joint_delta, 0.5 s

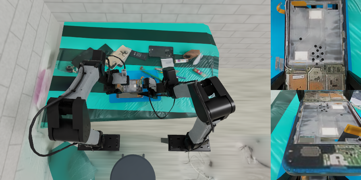R joints 19 112 39 20 -64 -50, 270 21 38, -4 93 -35, 100 3 -2, 33. L joints -3 96 61 -52 30 84, 285 129 82, 1 -50 -87, -100 -3 0, 73. Camera 29 49 824, 30 0 -95, 1 -100 1

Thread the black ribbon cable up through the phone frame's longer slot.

R364507585071442119501 L499501495507499501487
